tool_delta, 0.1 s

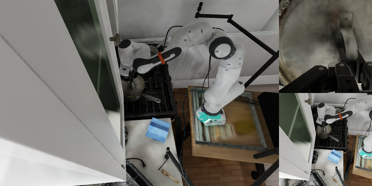R -58 926 651, 6 100 -1, 89 -5 45, 13. Camera 1129, 0 86 51, 100 0 0

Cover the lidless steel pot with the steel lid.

R503498498500499500487
